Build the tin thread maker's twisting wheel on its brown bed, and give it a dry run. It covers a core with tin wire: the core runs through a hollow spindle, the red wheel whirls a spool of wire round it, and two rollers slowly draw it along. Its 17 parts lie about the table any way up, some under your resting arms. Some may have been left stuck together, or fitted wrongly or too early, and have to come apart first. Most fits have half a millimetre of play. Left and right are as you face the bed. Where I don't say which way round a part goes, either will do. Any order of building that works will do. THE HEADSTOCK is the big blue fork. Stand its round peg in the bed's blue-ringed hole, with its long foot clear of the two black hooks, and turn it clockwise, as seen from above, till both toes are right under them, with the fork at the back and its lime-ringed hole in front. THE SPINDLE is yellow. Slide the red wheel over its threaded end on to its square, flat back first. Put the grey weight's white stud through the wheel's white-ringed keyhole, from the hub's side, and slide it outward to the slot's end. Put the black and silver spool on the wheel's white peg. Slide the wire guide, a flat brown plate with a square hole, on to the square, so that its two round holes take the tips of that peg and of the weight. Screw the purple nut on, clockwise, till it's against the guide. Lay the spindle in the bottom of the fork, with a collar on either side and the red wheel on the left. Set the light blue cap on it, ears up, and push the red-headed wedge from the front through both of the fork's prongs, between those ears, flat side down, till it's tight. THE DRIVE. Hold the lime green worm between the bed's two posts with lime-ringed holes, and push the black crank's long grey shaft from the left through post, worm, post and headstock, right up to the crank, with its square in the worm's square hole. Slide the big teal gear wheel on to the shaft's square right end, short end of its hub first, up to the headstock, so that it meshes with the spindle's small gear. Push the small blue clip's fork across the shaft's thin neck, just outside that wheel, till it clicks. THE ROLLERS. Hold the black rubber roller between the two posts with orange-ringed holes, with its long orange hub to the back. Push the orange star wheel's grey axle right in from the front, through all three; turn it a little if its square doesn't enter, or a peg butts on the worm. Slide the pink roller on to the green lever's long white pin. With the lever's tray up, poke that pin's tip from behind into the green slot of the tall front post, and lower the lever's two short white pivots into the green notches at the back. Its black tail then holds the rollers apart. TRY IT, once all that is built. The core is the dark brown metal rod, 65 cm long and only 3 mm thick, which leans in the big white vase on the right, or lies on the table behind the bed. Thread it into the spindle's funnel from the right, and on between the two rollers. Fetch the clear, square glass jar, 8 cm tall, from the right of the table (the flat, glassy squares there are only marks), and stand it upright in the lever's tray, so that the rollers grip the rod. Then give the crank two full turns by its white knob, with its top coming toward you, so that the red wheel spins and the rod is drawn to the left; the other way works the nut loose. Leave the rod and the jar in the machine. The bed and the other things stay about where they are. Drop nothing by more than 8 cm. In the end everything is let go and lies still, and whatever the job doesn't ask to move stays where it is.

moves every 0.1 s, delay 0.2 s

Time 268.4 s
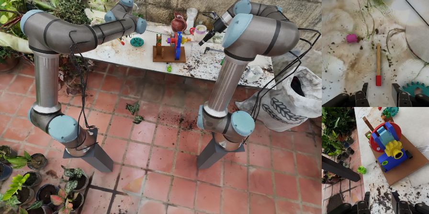C561 R571697477436574478530550581039 L444715510476595520574504567044

hold
hold
L498513502501500498489
L495525503503501496489
L493534505503501496489
L490540506502500497490
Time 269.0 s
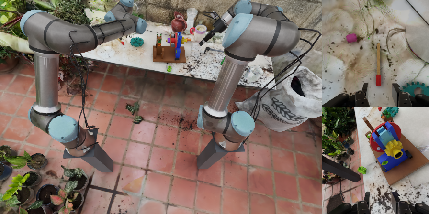C561 R571697477436574478531551581039 L444716510477595521574503567043

L491535506
L493530506
L495520504
L497513503
L498508501500500500467
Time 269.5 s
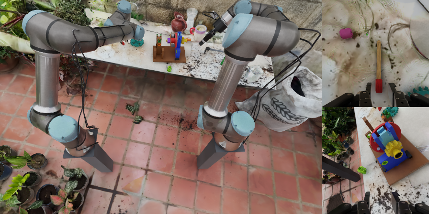C561 R571697477436574478531551581039 L442726512480595523574500567032

L498505501500500500467
L499503500500500500467
L499502500
L499501500500500500484
L499501500499500500489
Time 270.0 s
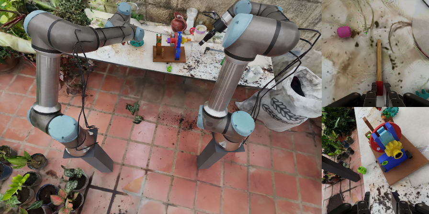C561 R571697477436574478531551581039 L442727512480595523574500567011

L499501500499500500489
L499501500499500500489
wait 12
L499489500
L499476500
L506457495
L515439492
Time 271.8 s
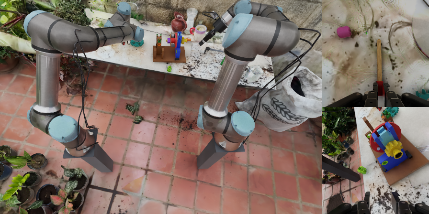C561 R571697477436574478531551581039 L441727512480595522574500567011

L528429485501504500490
L538425479500508500490
L549428473500512500490
L556432468499514500490
L563439464499515500490
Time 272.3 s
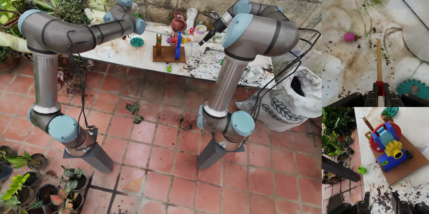C561 R571697477436574478531551581039 L448710508480595522577501564011

L568445461499515500490
L572452459499515500490
L575458457499515500490
L577464455499515500490
L578468454499515500490
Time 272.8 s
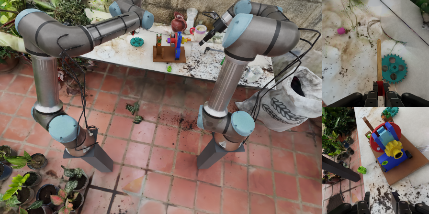C561 R571697477436574478531551581039 L468694497484596524586502551011

L580473453499515500490
L580477453499515500490
L581481453499515499490
L581485452499515499490
L582489452499516499490
